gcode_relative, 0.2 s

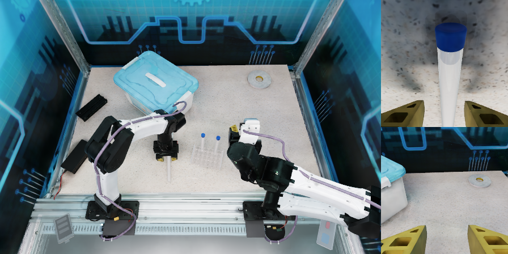R 223 -171 269, 97 -1 -25, 0 -100 1, 34. L 209 101 23, -23 -1 -97, 7 -100 -1, 33. Camera -169 0 953, 50 0 -87, 0 -100 0

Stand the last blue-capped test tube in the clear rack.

T1 G91 G1 X0.0 Y0.0 Z0.0 A0.0 B0.0 C0.0 S34.0
T2 G91 G1 X0.1 Y-0.4 Z0.1 A0.0 B0.0 C0.0 S34.0
